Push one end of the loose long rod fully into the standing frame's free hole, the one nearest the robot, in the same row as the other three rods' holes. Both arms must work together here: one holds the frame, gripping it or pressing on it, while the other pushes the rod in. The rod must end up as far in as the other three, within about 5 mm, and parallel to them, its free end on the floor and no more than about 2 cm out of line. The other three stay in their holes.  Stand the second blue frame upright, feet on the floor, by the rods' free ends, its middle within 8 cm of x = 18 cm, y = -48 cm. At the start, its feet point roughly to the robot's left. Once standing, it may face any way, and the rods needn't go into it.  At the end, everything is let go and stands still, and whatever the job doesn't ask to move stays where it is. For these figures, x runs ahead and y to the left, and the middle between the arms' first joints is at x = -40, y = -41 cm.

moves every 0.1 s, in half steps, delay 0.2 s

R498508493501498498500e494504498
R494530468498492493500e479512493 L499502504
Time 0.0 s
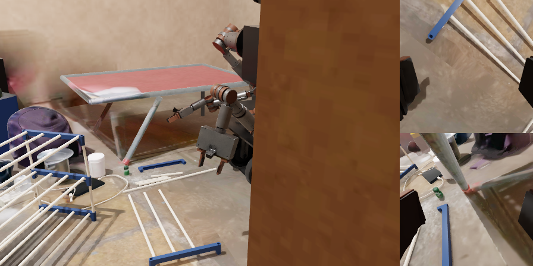C520 R451679804414539467477529593072e589636823 L509656584474596490415482549072e563636637

R488556445496484488500e459524483 L499502504
R484578422495478483500e439532474
R482594402494474476500e422536463
R486604385492470469500e406538455
R491604371491466465500e392534450
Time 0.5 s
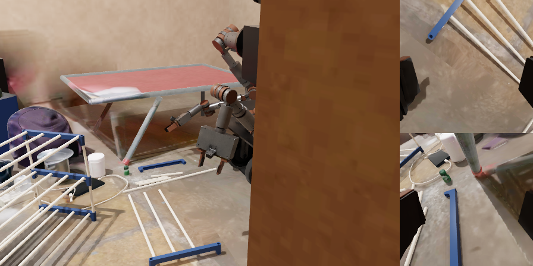C520 R449693791424547455469535589072e580641819 L509656584474596490415482549072e563636637

R504598359492462459500e382526444
R514582354491462454500e375516440
R525558356489462454500e373504439
R536532364490460452500e371494439
R545506376494458451500e375482440
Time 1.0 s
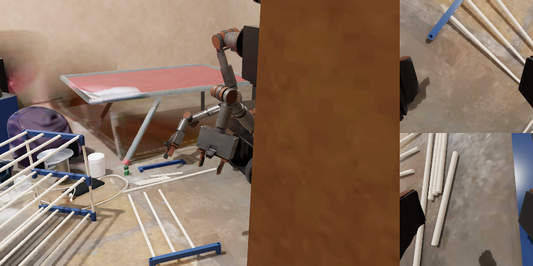C520 R453721755467565431460556572072e551647805 L509656584474596490415482549072e563636637

R548482392495460454500e384472443
R547464411496464458500e395466449
R544454431498468463500e411464457
R537452452500472470500e427466465
R527460467501478479500e445472476
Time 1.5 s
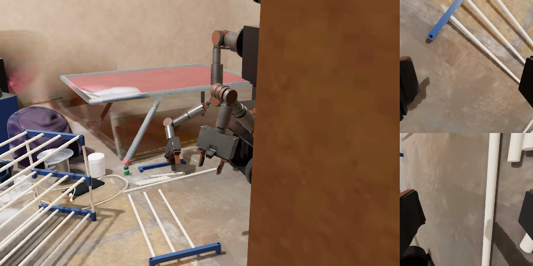C520 R468720727523563426467577555072e522642790 L509656584474596490415482549072e563636637

R513476481500486489500e469484487
R504490495501494496500e487494495
hold
hold
hold
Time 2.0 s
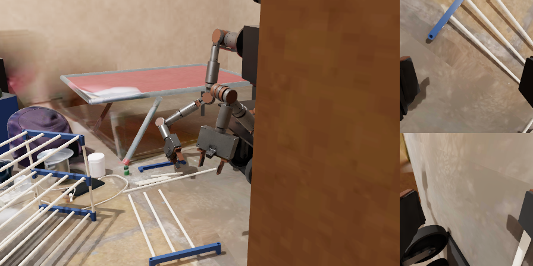C520 R473713720541558430471581551072e511637785 L509656584474596490415482549072e563636637

hold
hold
R506500496503498499500e498498499
R516496485507492498500e498496495
R527490472511486498500e496492488
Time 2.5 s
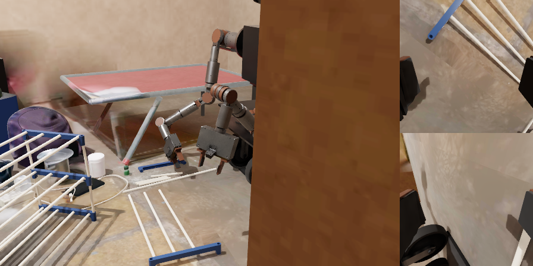C520 R473713720542559430471581551072e511637785 L509656584474596490415482549072e563636637

R537488462520482499500e496488482
R542486460525478501500e497484478
R546486461530476506500e496482475
R546488466534476512500e500482477
R544490473537478515500e498480476
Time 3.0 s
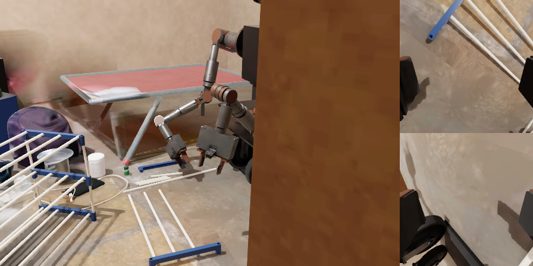C520 R482711712552569449464571560072e510634781 L509656584474596490415482549072e563636637

R530492481539480522500e494478476
R519494490537482528500e493480478
R506492494533486531500e494482481
R499494497529490532500e495482483
R489494500523492532500e496486488
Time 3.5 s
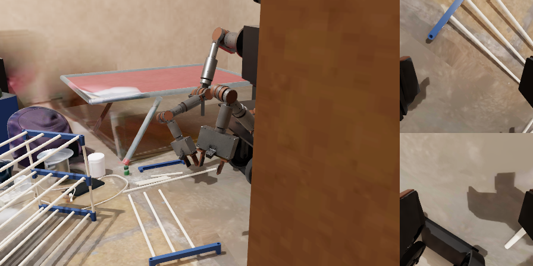C520 R491709707542590487442538572072e509629775 L509656584474596490415482549072e563636637

R487494502517494530500e495488492
R487494500513496522500e494490494
R491496501508496513500e496492492
R496498501e500500500
hold
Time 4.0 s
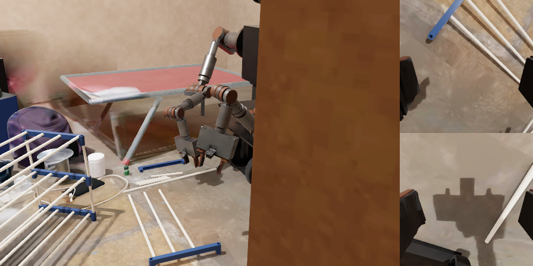C520 R489707707519598506432509573072e508626772 L509656584474596490415482549072e563636637

hold
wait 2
R499498497e498500499
R495496490499502504500e496498501
R490492480495502509500e492498504
R484490473493500512500e487498506
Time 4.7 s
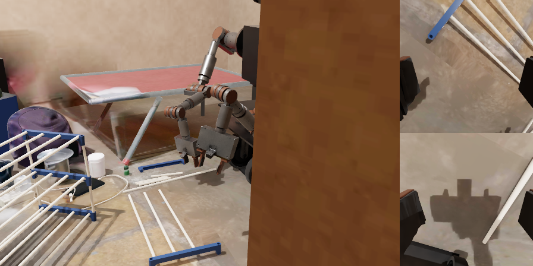C520 R489707707517598506432507573072e508625772 L509656584474596490415482549072e563636637

R482486468492500516500e481494506
R484482462489502517500e478492507
R485482459488502517500e474490508
R487484459487500519500e469488508
R490486462487500519500e467486509
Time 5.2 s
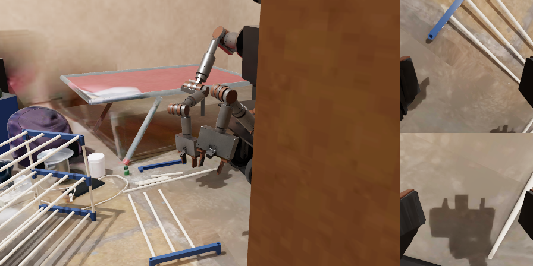C520 R486704698505600499433504574072e504624773 L509656584474596490415482549072e563636637

R495488466488500517500e462482510
R499492474488500517500e460480511
R502498484486502514500e459480515
R504508495490500511500e457476514
R504516508491500507500e455474513
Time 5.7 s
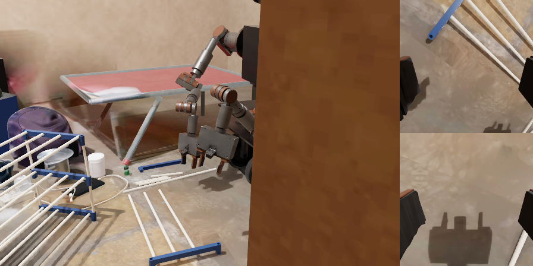C520 R485701688489598486433504575072e495620776 L509656584474596490415482549072e563636637

R501520520494502506500e454472515
R496526535496504505500e455468513
R490530545499506504500e454466515
R484534556501506504500e457466514
R478534562501508503500e459466515
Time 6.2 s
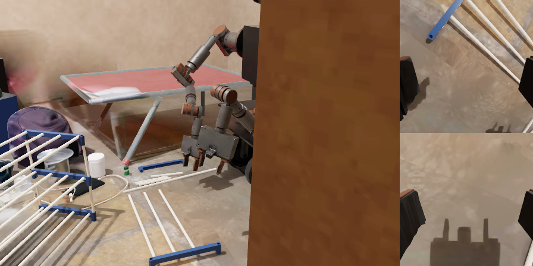C520 R487706692482596478436506577072e482612780 L509656584474596490415482549072e563636637

R470534570504510501500e460464515
R468530571504510501500e466464513
R466526571504510501500e468466512
R465522566506510502500e473470511
R466518558506508502500e480476510
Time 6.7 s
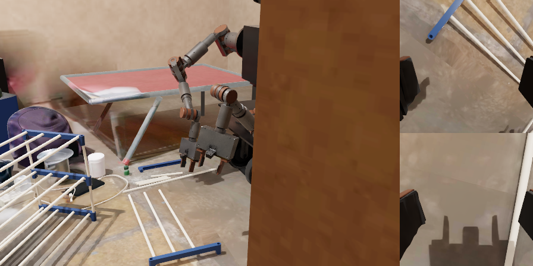C520 R481716710480596481444504583072e472603784 L509656584474596490415482549072e563636637

R472514547504508501500e482478508
R478508537502506501500e487484506
R486504521502502501500e492490504
R494500506e498496499
hold
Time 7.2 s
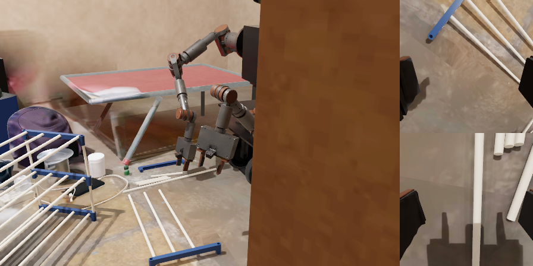C520 R474720723478597486450501587072e467598786 L509656584474596490415482549072e563636637

hold
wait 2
R494518498500502500477
R486538497500502500477
R485552499501502498474
R482556496501502498479
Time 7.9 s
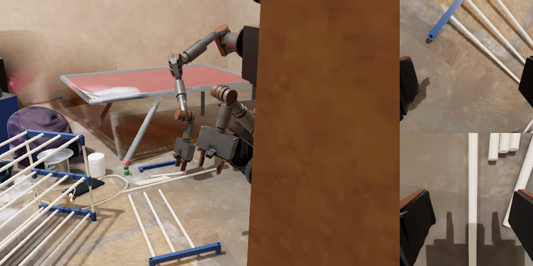C520 R472722723477596487451501587054e468599786 L509656584474596490415482549072e563636637

R490540498500500500493
R500522500
R500510500
hold
hold
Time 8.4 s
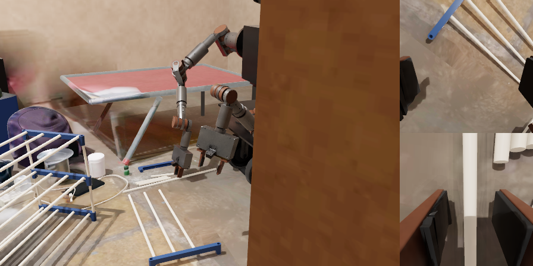C520 R469732722478597487451501587031e473606785 L509656584474596490415482549072e563636637

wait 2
R500504500
R500506500
R500504500
R500504500
R500504500
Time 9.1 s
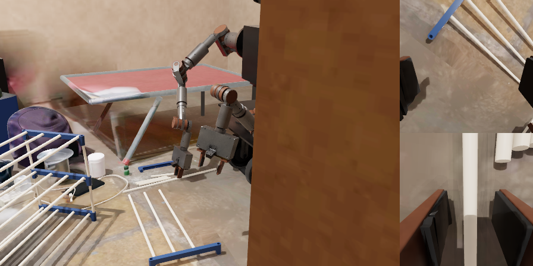C520 R469733722478597487451501587031e474607785 L509656584474596490415482549072e563636637

R500504500
hold
R500504500
R500504500
R500504500
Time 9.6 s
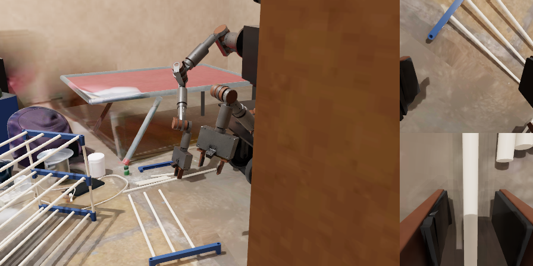C520 R469734722478597487451501587031e474607785 L509656584474596490415482549072e563636637

R500504500
R500506500
R500504500
R500504500
R500504500e504512508
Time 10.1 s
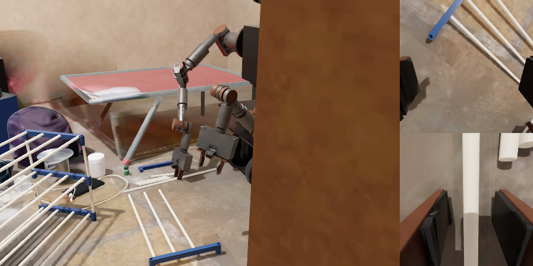C520 R469735722478597487451501587031e475608785 L509656584474596490415482549072e563636637

R500504500e504512508
R501506503
R499506502
R500506500
R500500500
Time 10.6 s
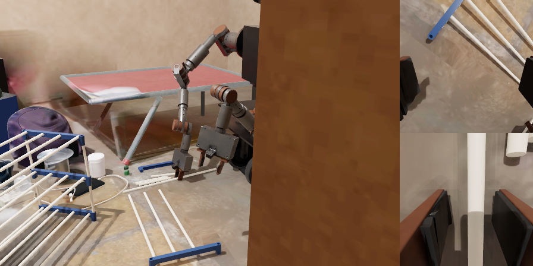C520 R470736722478597486451501587031e476610785 L509656584474596490415482549072e563636637

R500500500
R503490503
R502482507
R501478504
R498486499e490490503
hold
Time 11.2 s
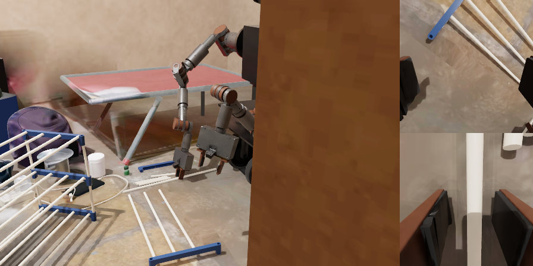C520 R471734723478597486451501587031e475609786 L509656584474596490415482549072e563636637

hold
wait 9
R500486500
R500470500
R504456506
R509448510
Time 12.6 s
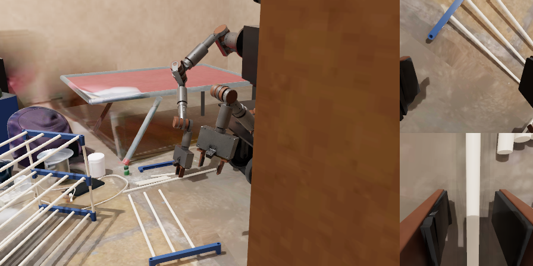C520 R471732723478597487451501587031e473607787 L509656584474596490415482549072e563636637

R508462507
R506478506500498500500
R505490504
hold
hold
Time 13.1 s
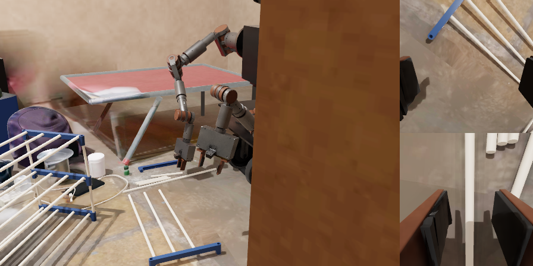C520 R473722725479597486451501587031e467600789 L509656584474596490415482549072e563636637

hold
R493516495
R488532491
R490542492
R490546492
R493532495
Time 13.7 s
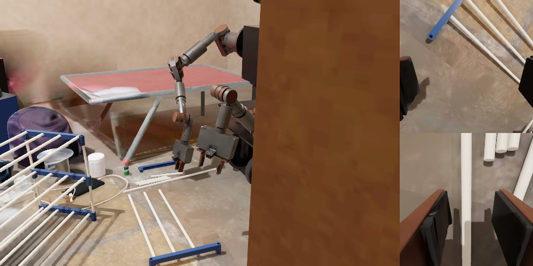C520 R470725724478597487451501587031e468602788 L509656584474596490415482549072e563636637

R498518499
R501508498
hold
hold
hold
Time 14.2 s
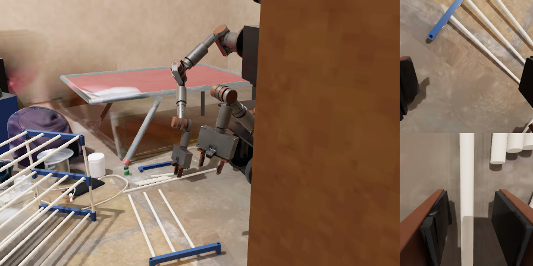C520 R469732723478597487451501587031e473607787 L509656584474596490415482549072e563636637

hold
R500502500
R500504500
R501504498
R503504499
R503506499
R501506498
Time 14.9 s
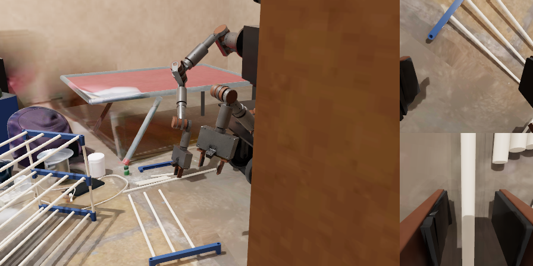C520 R469732723478597487451501587031e473607787 L509656584474596490415482549072e563636637

R501504498
R501504498
R500504500
R500504500
R500504500
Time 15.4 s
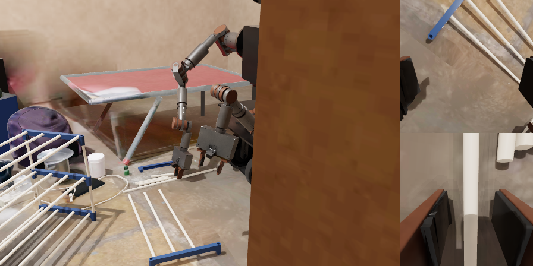C520 R469733722478597487451501587031e474608786 L509656584474596490415482549072e563636637

R500506500
R500506500
R502504501
R502504501
R500504500
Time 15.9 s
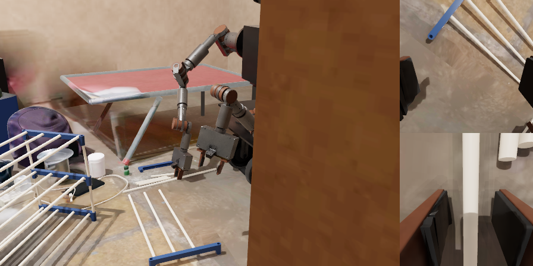C520 R469735722478597487451501587031e475609786 L509656584474596490415482549072e563636637

R500504500
R500506500
R500506500
R500504500
R500500500
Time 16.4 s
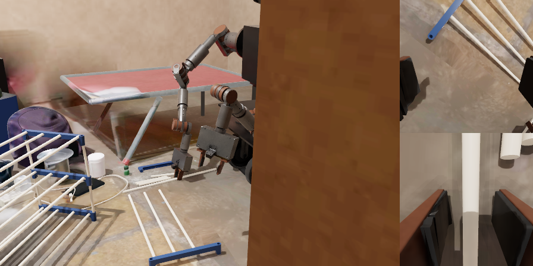C520 R469736722478597487451501587031e476610786 L509656584474596490415482549072e563636637

R500500500
R499500502
R499496502
hold
R500500500500500500469
R500500500500500500469
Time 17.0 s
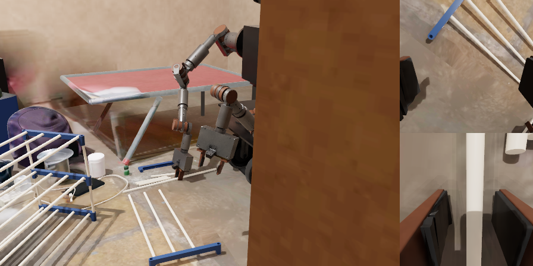C520 R470736722479597486451501587031e476610786 L509656584474596490415482549072e563636637

R500500500500500500489
R500500500500500500489
R500500500500500500489
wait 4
R501484498 L484512498499492497500
R501470496 L465526496498482495500
R499446491502496501490 L437546498498468489500
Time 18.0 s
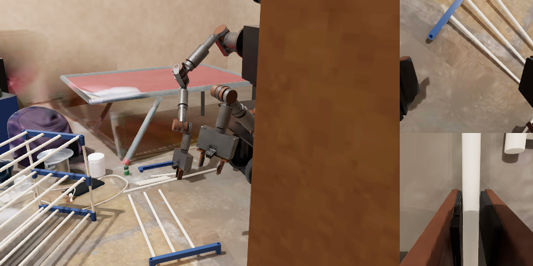C520 R470735722479597487451501587011e475609786 L508656583475596489414483548072e563636636

R500426487502494501490 L416564497495458483500e473488473
R493430478505482504490 L422566516495460485500e477490468
R492442469511468506490 L436564524493462485500
R492450463512462507490 L452560555496468488495
R492454459515456505490 L469556580497472490494e487488519
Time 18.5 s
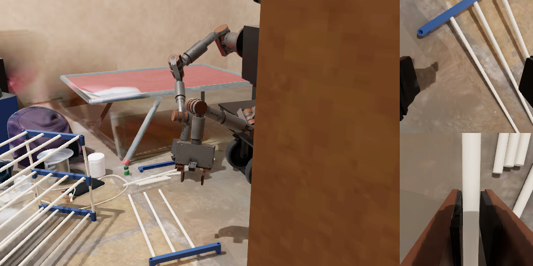C520 R469720719478597488441496581011e469599784 L490672584492597479401495515072e558633635

R492458459517454506490 L482558596497474490493e496496518
R492458459516454508490 L489558600495478490495
R492456459514454507490 L492558605497478490494
R492456459514454507490 L493558608497476490495
R492458459516454508490 L491548595498480493495e477480500
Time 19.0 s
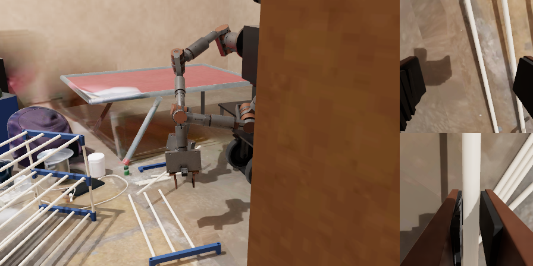C520 R468710710476597493415483550011e471592775 L484686604506597476401503489064e553629641

R492458459517454506490e521490471 L493542578498484493500e471478492
R492456457517456506490e520492475 L494528551498490495500
R494458457515456505490 L497514531497494497500
R494458457514454507490 L497504514
R491458461516454508490 Le498506476
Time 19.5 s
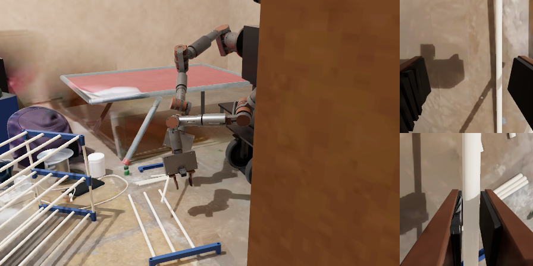C520 R465697699472596497404472499011e477587766 L482699629517596476405509471056e547623645

R494462464515458505490 Le498508470
R495466466511466504490
R497478478507478505490
R498486487505486504490e507506498
R498494495504492501490e501510503 Le499504478
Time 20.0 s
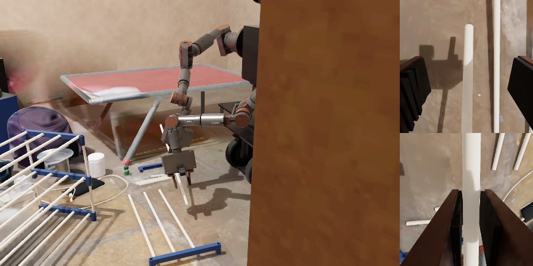C520 R463687689467594497414469459011e482582759 L481699630516596476405509470056e545622641

R503500497 Le499504478
hold
hold
hold
hold
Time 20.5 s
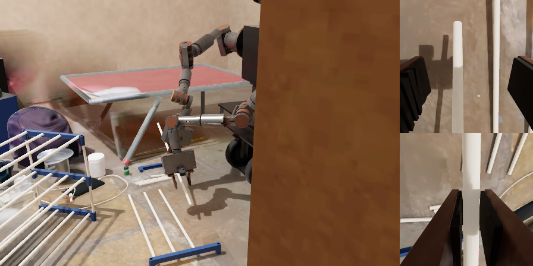C520 R463686687466594497417469454011e483583759 L481699630516596476405508470056e545623640

hold
hold
hold
hold
L512512491500498500487
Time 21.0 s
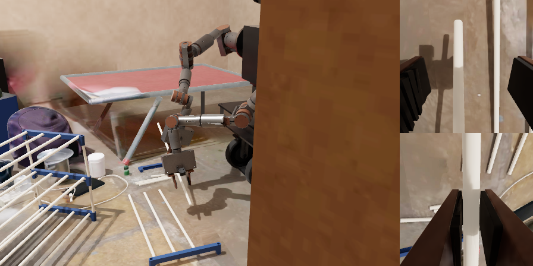C520 R463686687466594497417469454011e483583759 L481699631516596476405509470056e546623639

L521524482500496500487
L527540478500496500487
L528550474500498500490e522526461
L522550480e512518460
L512548483
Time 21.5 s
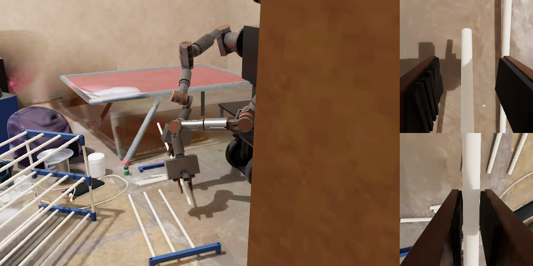C520 R463686687466594497417469454011e483583759 L485706627517596476406509468037e549627637

L508534490
L505520493
L503510497500500500465
L503502499500500500465e498500487
L500500500500500500487e496498488
